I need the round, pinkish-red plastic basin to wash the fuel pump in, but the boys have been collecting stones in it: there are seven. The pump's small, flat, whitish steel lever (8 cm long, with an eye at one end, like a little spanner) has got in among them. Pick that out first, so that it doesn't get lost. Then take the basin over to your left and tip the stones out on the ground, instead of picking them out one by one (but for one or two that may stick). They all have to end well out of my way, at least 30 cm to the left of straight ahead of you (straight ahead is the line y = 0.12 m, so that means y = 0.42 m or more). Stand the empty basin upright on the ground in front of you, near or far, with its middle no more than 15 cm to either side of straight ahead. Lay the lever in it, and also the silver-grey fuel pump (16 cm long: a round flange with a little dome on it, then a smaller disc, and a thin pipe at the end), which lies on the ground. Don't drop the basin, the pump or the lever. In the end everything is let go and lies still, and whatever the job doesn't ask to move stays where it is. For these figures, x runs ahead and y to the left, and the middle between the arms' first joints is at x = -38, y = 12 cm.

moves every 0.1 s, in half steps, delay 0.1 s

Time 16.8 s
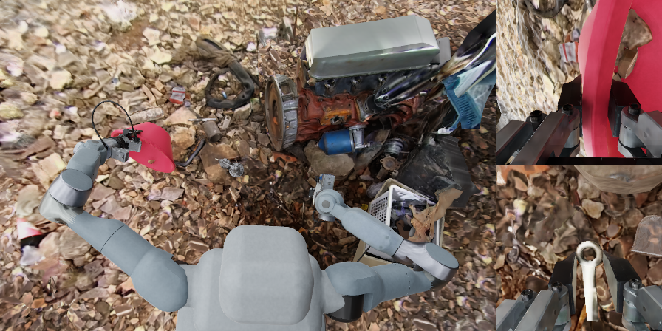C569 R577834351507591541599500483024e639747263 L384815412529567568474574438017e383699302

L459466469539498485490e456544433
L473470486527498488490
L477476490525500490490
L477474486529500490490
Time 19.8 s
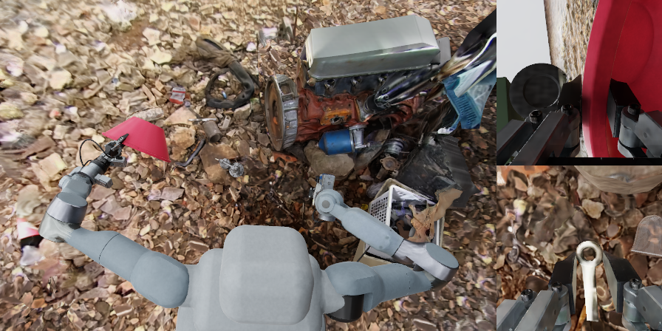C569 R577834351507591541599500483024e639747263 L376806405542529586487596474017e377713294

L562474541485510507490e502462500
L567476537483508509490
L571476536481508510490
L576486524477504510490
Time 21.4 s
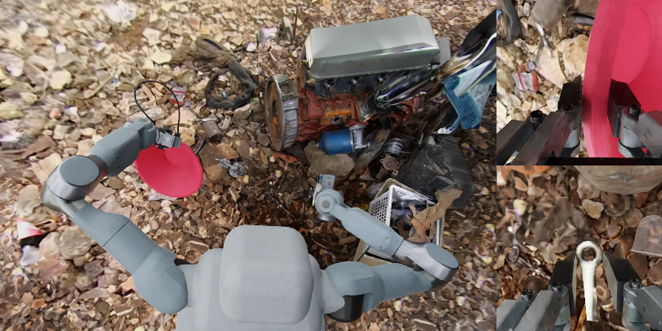C569 R577834351507591541599500483024e639747263 L423813400510593535475536410017e393684309

L550534452468484507490
L544536448466482507490
L540536451468482507490
L542534450470480504490
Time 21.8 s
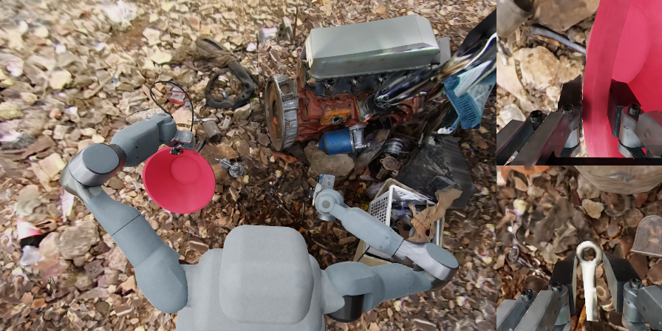C569 R577834351507591541599500483024e639747263 L433820390503599514487514402017e403685318

L540536449468480503490
L540536449468480501490
L540536451470478502490
L540536451472476500490
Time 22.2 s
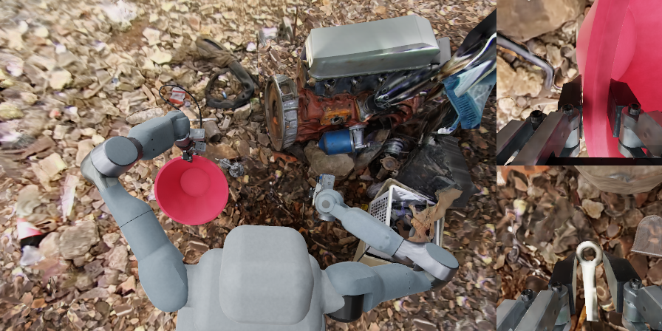C569 R577834351507591541599500483024e639747263 L441827381502600494504494400017e411690326

L542538446472476498490e522546524
L540540449472476496490
L544540448473474494490
L544540450475474494490
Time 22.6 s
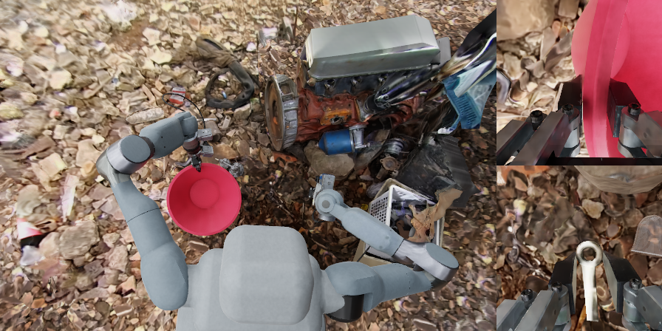C569 R577834351507591541599500483024e639747263 L450834372507597476522476406017e415699331

L542540448475474494490
L544540450475472492490
L548540452477472490490e521542512
L548542454479470490490e519538511
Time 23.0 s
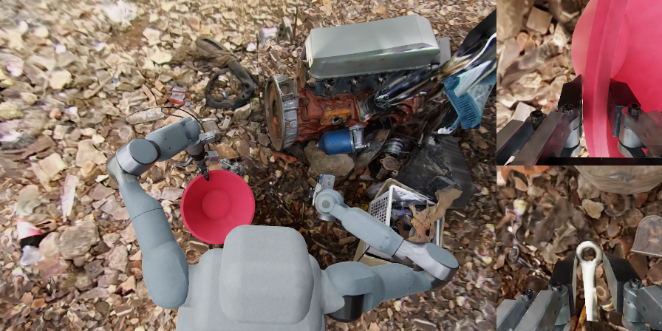C569 R577834351507591541599500483024e639747263 L459842364518592465539460417017e417709333

L542544452481470491490
L540546453481468491490
L546542454481466489490
L553538458485466487490e498536496
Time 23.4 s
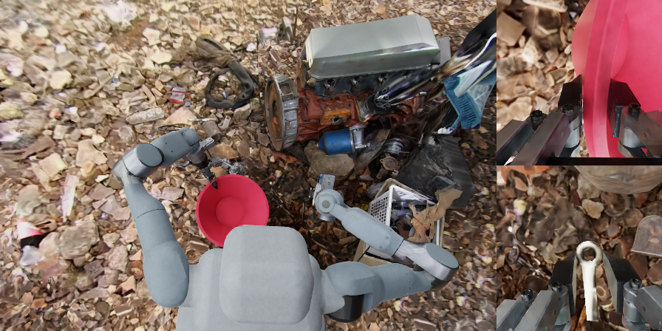C569 R577834351507591541599500483024e639747263 L468852357532586461554449433017e418718333

L553538460485464487490e500532496
L547540456485466491490
L548540454485466491490
L549534458485470489490
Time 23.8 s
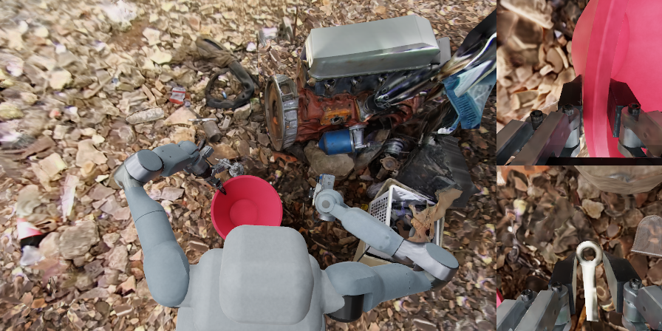C569 R577834351507591541599500483024e639747263 L477860352548581466567442454017e417725331

L545530466487476491490e510528499
L536526473489482493490e518518505
L518524480494492496490
L509522485
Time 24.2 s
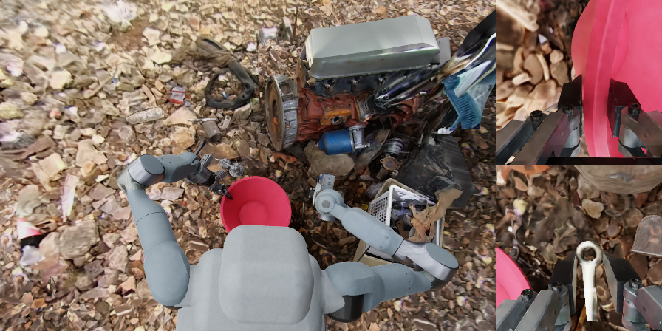C569 R577834351507591541599500483024e639747263 L483867348556577470571437469017e417731330

L509518489
L513512491e527508510
L513510489498500494490e529506512
L509512489
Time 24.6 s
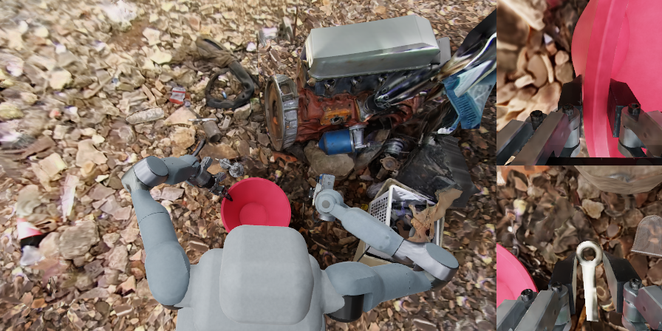C569 R577834351507591541599500483024e639747263 L483871348557577471571436470017e419734331

L505514490
L505514490498500498490
L507510485
L509504483e514502505
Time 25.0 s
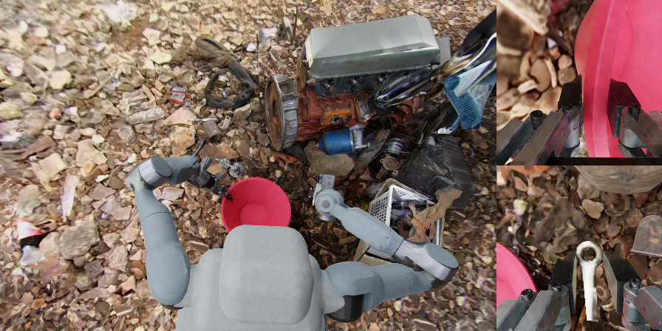C569 R577834351507591541599500483024e639747263 L483873349557577471571436471017e422735331

L509504483e514500505
L509504485
L509502485
L509502485
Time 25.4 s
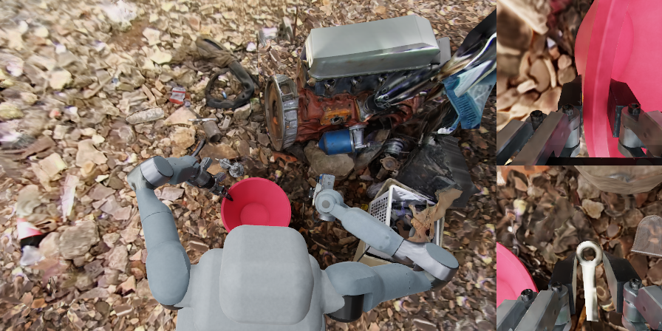C569 R577834351507591541599500483024e639748263 L483873349558576471571436471017e423735332

L509502485
L509502485
R476512496498500498490 L509502485498502498535
R453522492496500498490 L509502485498502498535
R435528489494500500490 L509502485496502498529
R443528491 L503500490498500498510
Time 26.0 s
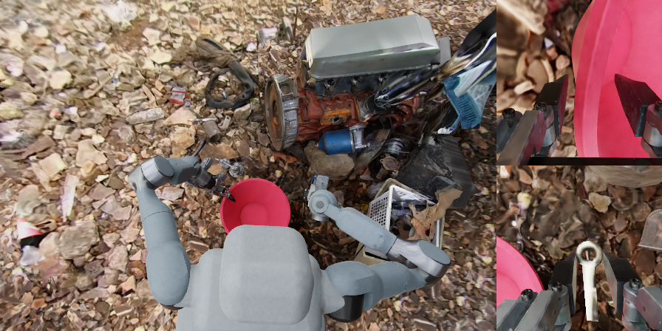C569 R570837350508592539599499483024e636753266 L484873348558576471570435471045e423735332

R449524492496502498490 L480478504500498502500e499470508
R461520491 L463454515500494502500e485448507
R463518493496500500490 L452442524500494504500
R478514496 L467460515
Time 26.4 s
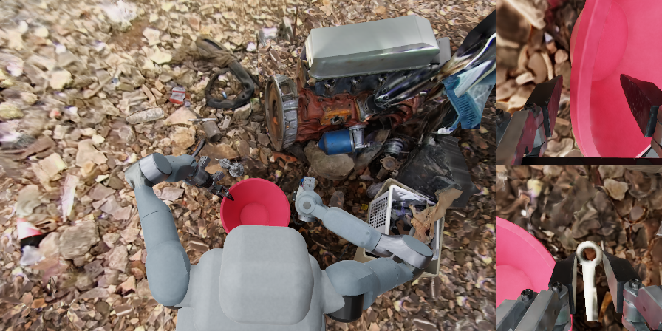C569 R561841348509593537598497482024e629761272 L480868349558576472571436473050e422729333

R465518495496502498490 L474462520498486506511
R451524492494502498490e463528537 L468456527499474510511
R437528491494500500490e459528541 L471462532501466514507
R447528492496502496490 L484474525499466514500e481448493
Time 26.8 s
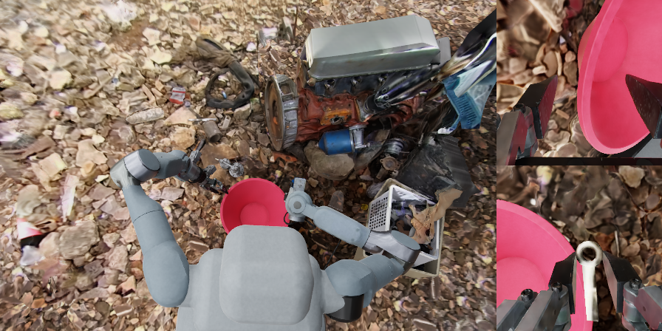C569 R552845346510594533598496481024e623767276 L473860355556580480579441483059e415719331

R443530491494502496490 L495482518499466512500e490458495
R443534489494500498490 L492486523499466516500
R449538490494502498490e457520534 L494486521499466514500
R453542490494502498490e459516535 L496486522501466514500
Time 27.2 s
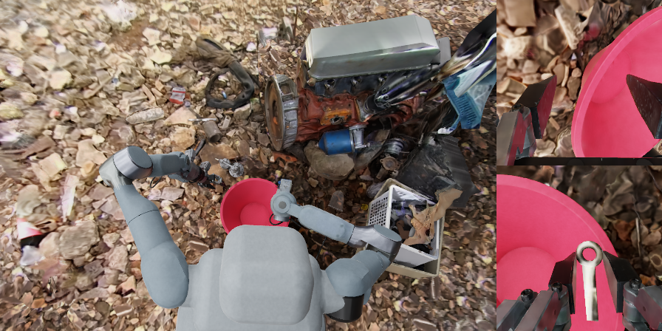C569 R541851344511595530598494480024e613773283 L471857361550586494587450506060e411712329

R455544494496500496490 L496488524499466514500e454498472
R457548491496500496490 L500486524499466512500e445514464
R463554491494502498490 L507486532501462510500
R469558490494502498490e463512519 L510488527501464512500
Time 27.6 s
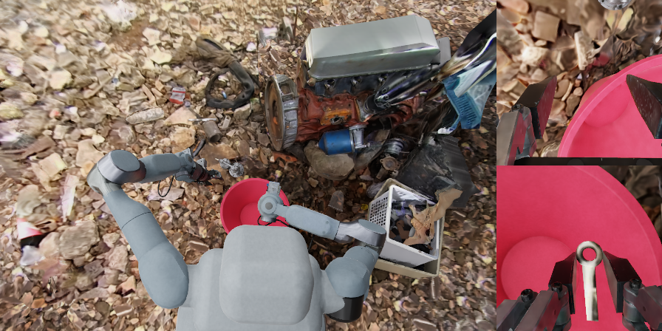C569 R531860343513596526598492480024e604777288 L467855367538592506588461529060e403712324

R473560492e464510521 L517490531501464510500
R474558496496500496490 L521492532501464510500
R478560496 L523498536501464510500
R478562496496502498490 L523502538501464510500
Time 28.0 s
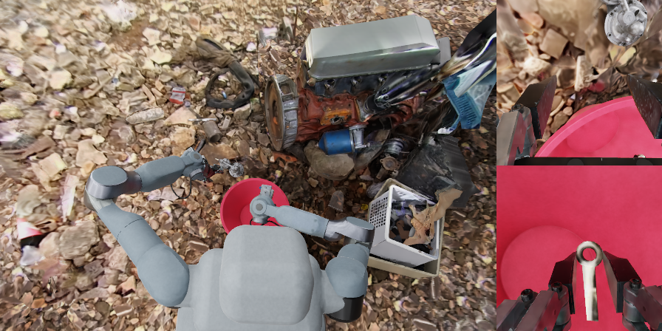C569 R525871342514596523598491480024e597780291 L468855373525596515580471552060e396725317

R487568493 L526510544501464512500
R494568496 L532514550501464514500
R502564496 L534518549501468512500
R504554496 L532518544501474508500
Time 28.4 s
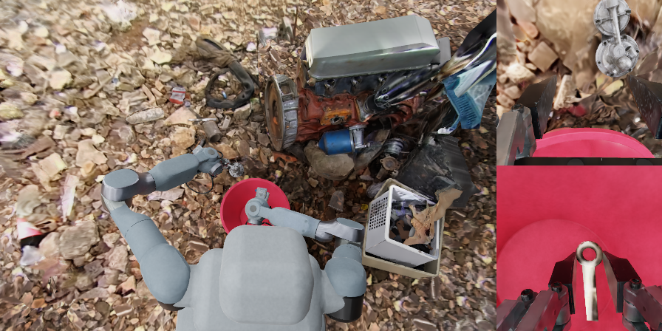C569 R522884341514597522597491479024e590784290 L473857382510597520567478571060e402738319

R504544498 L519518537501478508500e547554508
R502524498 L510512521500488506500e524548494
R500510498498500500514 L511510515500490502500
R498502498500500500511e499494512 L510510519500488504500
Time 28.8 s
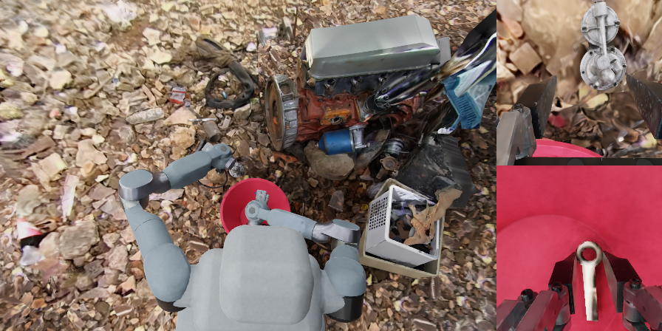C569 R522891341515597521597490479024e588785290 L477860387502598521559482579060e411747321

R498500498500500500509e499492514 L512508521500488504500
L509508517500490502500e523542490
L505508514500492502500e519548482
L511510509500492500500
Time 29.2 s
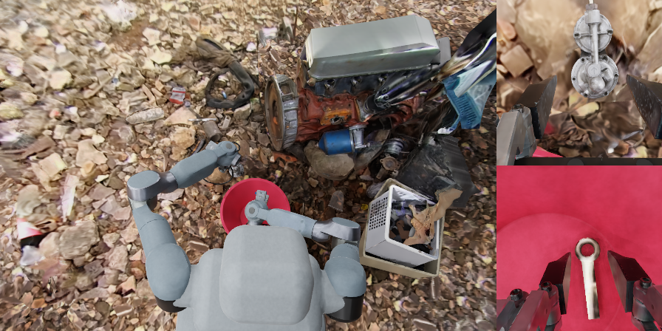C569 R522891341515597521597490479034e588784291 L478861391497598522553483583060e416752322

L511506511500492502500
L507504515500492504500e526530494
L503504512e517534487
L504504502
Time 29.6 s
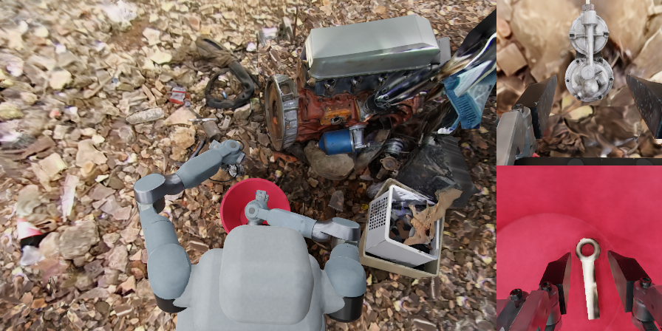C569 R522891341515597521597490479034e588784291 L480862393494597522550484585060e420757321

Re501494510
Re501494510
hold
hold
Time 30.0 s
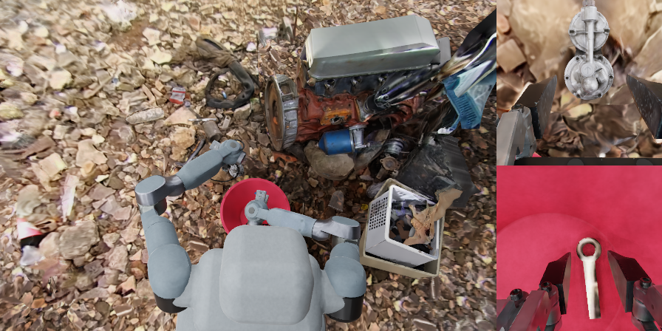C569 R522891341515597521597490479034e588783292 L480863393495598521549484586060e421759320

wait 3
R498470498 L502522504502498502500
R496442494 L503542508502498504500
R492436497 L504546504
R494434498502500502500 L500546506500498504500e535534491
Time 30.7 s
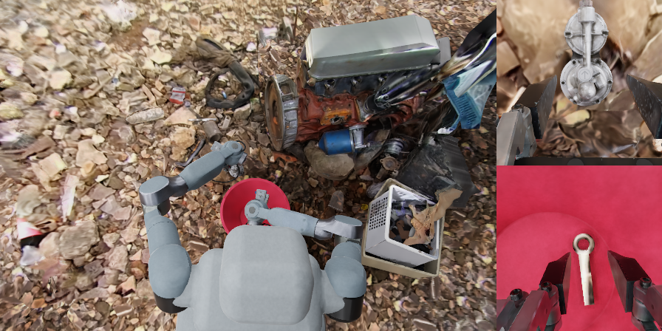C569 R522884340515597521597489479034e590782293 L481867394493597522549484586060e424761320

R500430498504500502500 L497548510e539536489
R500436500504498504500 L502546502
R504436500506498504500 L495544508
R510430501506498504500 L493548513
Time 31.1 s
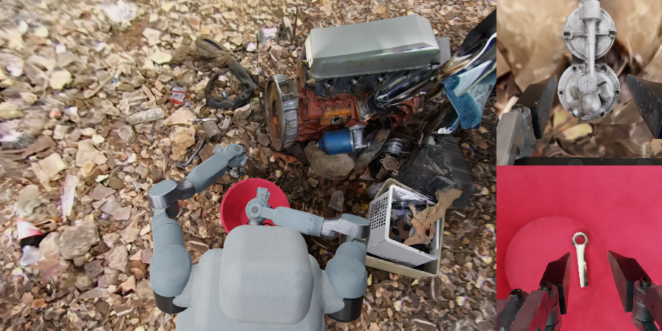C569 R523872339514596523597491479034e596779294 L481876396492597523548484586060e431767318

R506436504506498504500e534468517 L495544508
R514438505506498504500e538462519 L492534505498498502486
R527434506506496504500 L495524506500498502486
R526442504506498504500 L498518504500500500490
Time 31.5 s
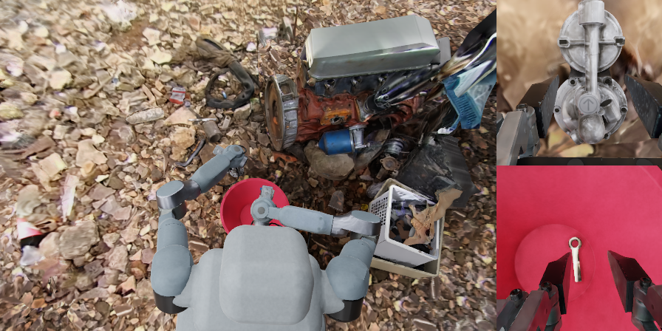C569 R526859340511595528598494480034e603773295 L480884398491597522548484586053e436769318

R529452506506498502500 L500510500500500500460
R537458505504498502500e545456504 L500504500500500500460
R549464508504500502500e552448502 L504502500500500500465
R549468512 L502500500500500500484
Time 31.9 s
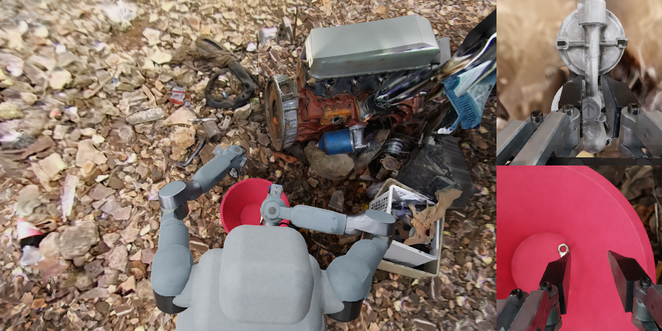C569 R533849341510595531598496480034e612766294 L479886398491597522548485586014e438769318

R551476508502498502500 L502500500500500500489
R551478510 L502500500500500500489
R555480510504500500500 L502482500500500500489
R553482510e545454480 L502466500
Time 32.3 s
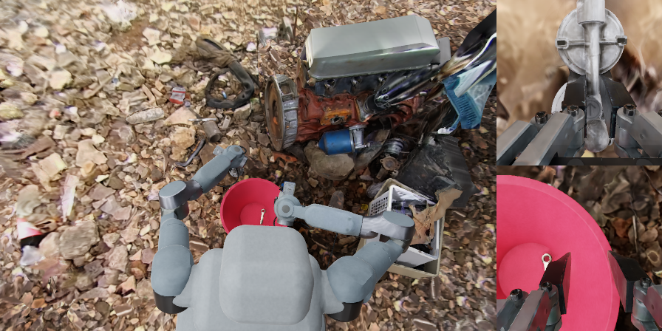C569 R544845342509594533598498481034e622757291 L479885398491597522548485586012e437769318

R549484508502498502500e541454481 L504442502
R547484508 L508424501
R536490503 L512434501
R533490505502500500500 L516434499e472492496
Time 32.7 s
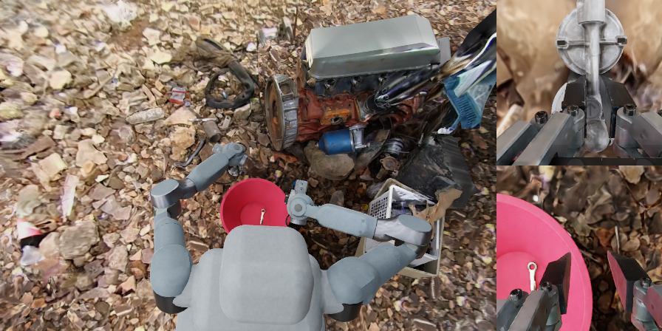C569 R554842344508594534598499481034e630750286 L479876397490597521548486587012e431766319

R533488507 L511430493e469492494
R535488507502500500500 L512432497
R520492504 L510454501
R516494503 L508460503
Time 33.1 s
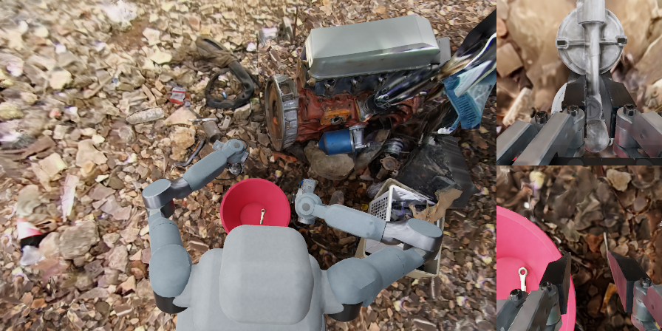C569 R560840345508593535598499481034e634746282 L481864395491597521548486587012e426764318

R514492503502498502500 L504462500
R516492505 L504460502
R514496503 L504466504
R510496503 L502472504
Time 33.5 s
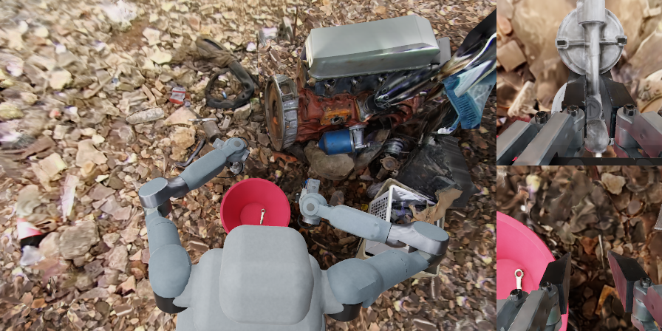C569 R563839345507593536598500482034e636743279 L481858394491597521548486586012e424762319

R510496503 L502476504
R508496503 L502476504
R508496501 L502476504
R506496502 L502476504e489478511
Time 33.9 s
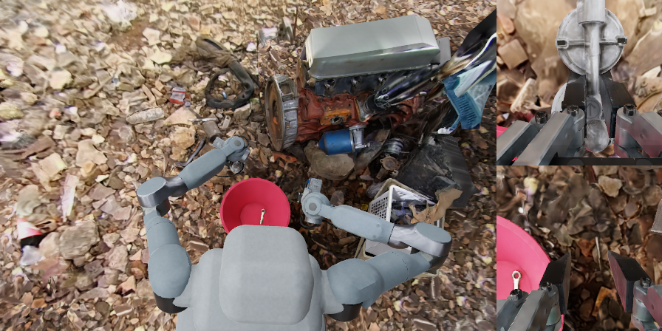C569 R565839346507593536598500482034e637742278 L482855393491597521548486586012e423761319

R504498502 L502480504e491478511
L498486506
L498492504
L500494504
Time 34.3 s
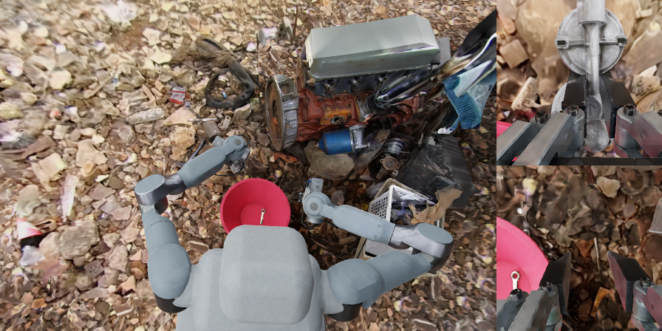C569 R566838346507593536598500482034e637741278 L482853393491597522548485586012e422758321

L502494504
L502494504
L500496502
hold
hold
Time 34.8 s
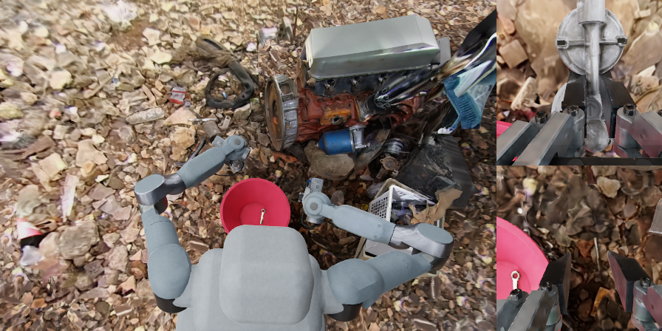C569 R566838346507593536598500482034e637741278 L482852394491597522548485586012e421758321

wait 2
L512496477500516502490
L522494452500532506490
L529496437499540508490
L531496435499542508490
L529494439501540508490
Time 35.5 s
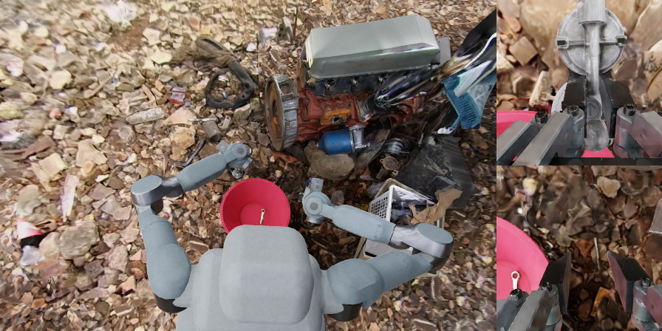C569 R566838346507593536598500482034e637741278 L486851385492597524566487574012e418757320

L529496435498540506490
L531498433498540506490
L527500434503538508490e491482507
L529502431503538508490e495482508
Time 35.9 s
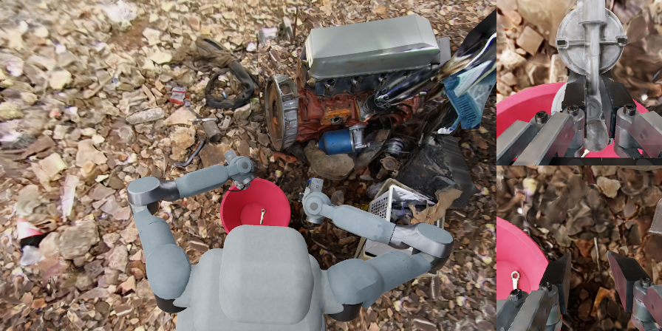C569 R566838346507593536598500482034e637741278 L492851372495596526584491553012e415755319

L529502431502538506490
L529504433502536506490
L529504433502536506490
L531506431500536506490
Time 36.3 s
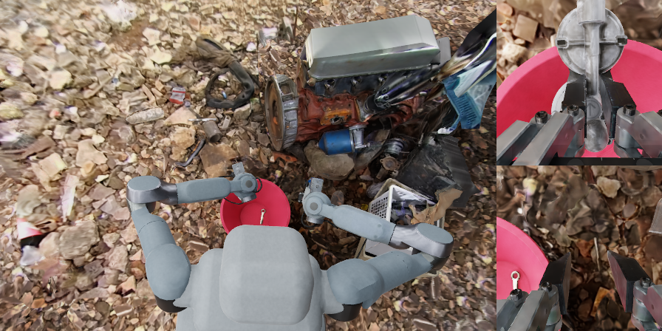C569 R566838346507593536598500482034e637741278 L497851360497596529595494529012e414753320

L533506431500536506490
L531514433502536506490
L529522433502534506490
L527540440502530506490e527508510
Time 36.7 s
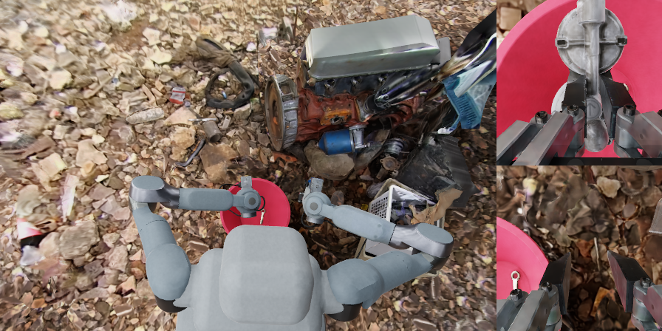C569 R566838346507593536598500482034e637741278 L503853347501595531600498505012e416753321

L526550446500528504490e529512508
L513560461500522504490
L506568473502514504490
L504572476500512504490
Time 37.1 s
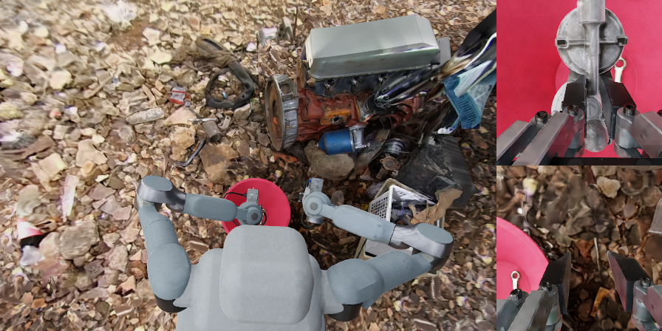C569 R566838346507593536598500482034e637741278 L507862339505594532599499487012e421756322

L504572478500510504490
L501568488502506504490
L499560492e512536479
L498548494500502502490e506530479
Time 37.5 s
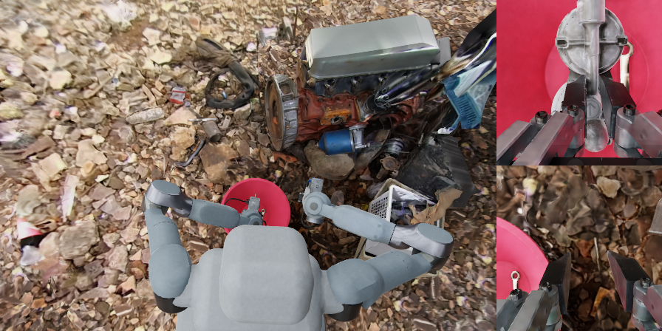C569 R566838346507593536598500482034e637741278 L509876335505594533598501481012e425762320

L500528496
L504520500
L504522500
L500524498
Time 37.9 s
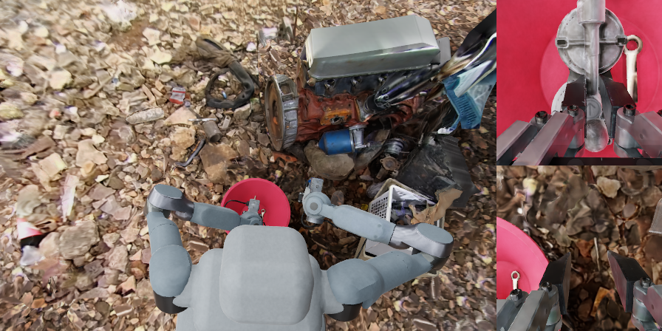C569 R566838346507593536598500482034e637741278 L508882335505594533598501481012e426766317

L500522496
L502518498
L502518498
L500518498
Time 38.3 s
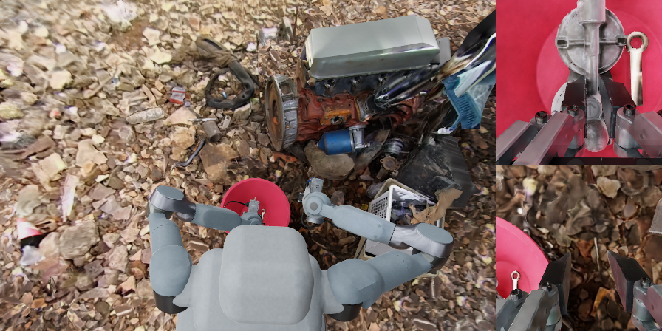C569 R566838346507593536598500482034e637741278 L508885335505594533598501481012e427767316

L500518498
L502510498500502500538
L502504498500502500538
L500502498500500500531
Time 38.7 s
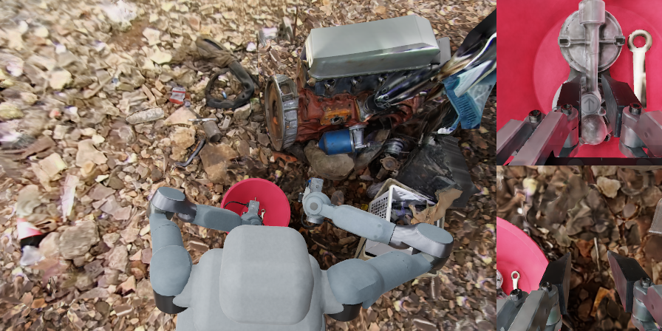C569 R566838346507593536598500482034e637741278 L508887335505594533598501481027e428768316

L500502498500500500511
L500502496
hold
hold
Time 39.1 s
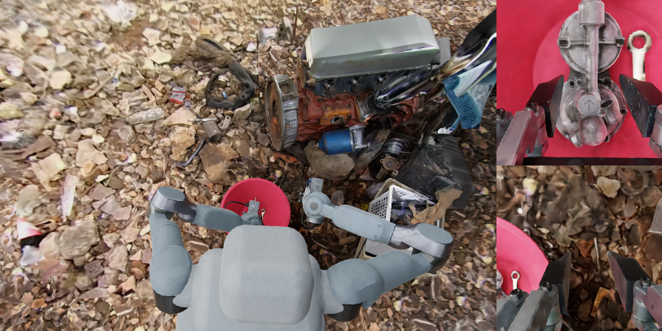C569 R566838346507593536598500482034e637741278 L509887335505594533598501481048e428768316

hold
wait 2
L500458500
L498416500
L489396509
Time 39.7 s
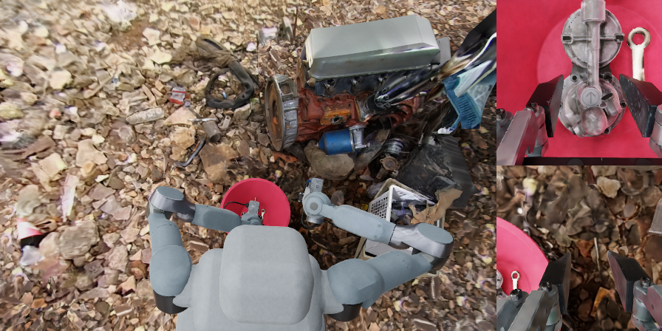C569 R566838346507593536598500482034e637741278 L508883334505594533598502481048e426766316

L479398510
L463404513e433458493
L457406516e429458486
L453406516
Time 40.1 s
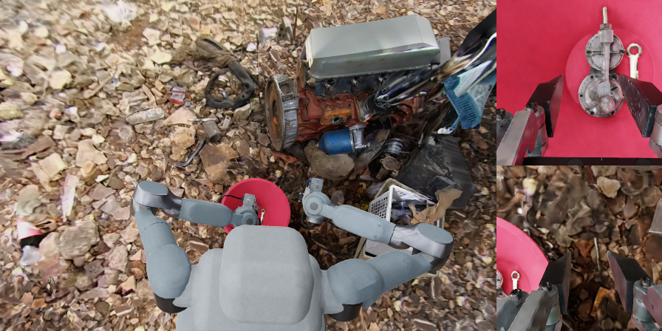C569 R566838346507593536598500482034e637741278 L501863336505594533598502481048e415757318

L455406516
L455406518
L453406518
L475442512
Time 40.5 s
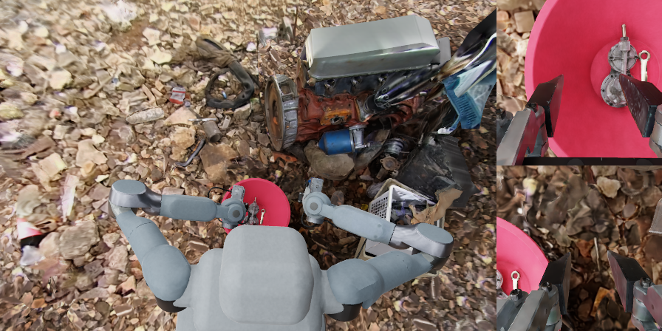C569 R566838346507593536598500482034e637741278 L491845339505594532598501481048e402746315

L495478506
hold
hold
hold
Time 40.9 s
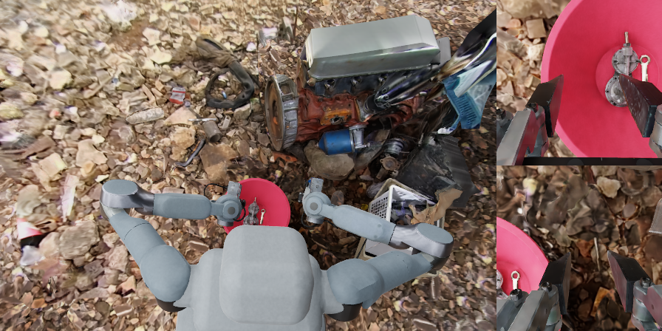C569 R566838346507593536598500482034e637741278 L489840341505594533598501481048e398742314

hold
hold
hold
hold
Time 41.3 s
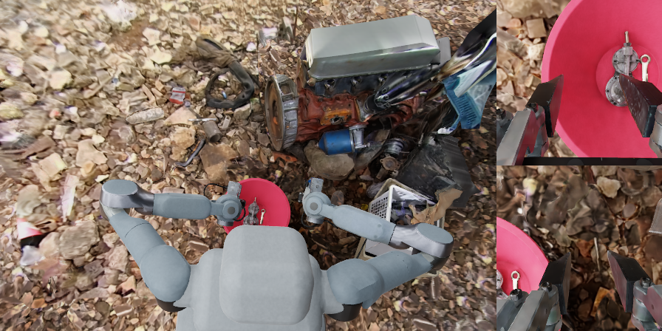C569 R566838346507593536598500482034e637741278 L489840341505594533598501481048e398742314

hold
hold
hold
hold
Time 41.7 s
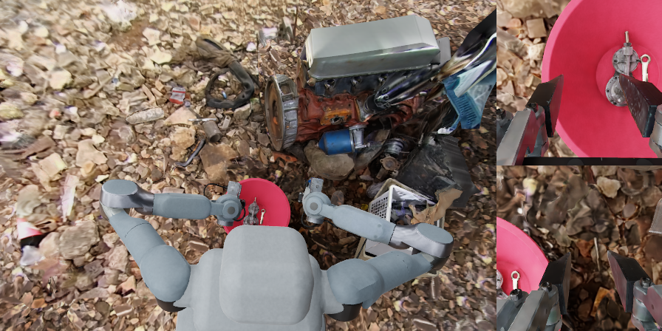C569 R566838346507593536598500482034e637741278 L489840341505594533598501481048e398742314

hold
hold
